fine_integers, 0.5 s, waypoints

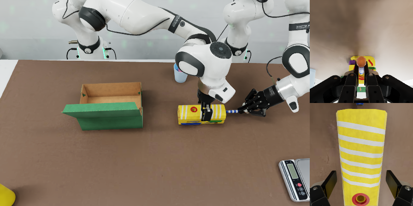R 488 159 56, -2 -1 -100, 100 5 -2, 86. L 479 327 57, 3 -71 -70, 100 4 0, 11. Camera 1064 -33 896, -59 -1 -81, -1 100 0
48833,15879,5580,-21625,-22661,260,8642,47854,32700,5710,17151,17862,-7160,1075

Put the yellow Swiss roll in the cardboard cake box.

48602,15812,4645,-21692,-22626,124,8204,47964,32700,5644,17156,17846,-7187,49
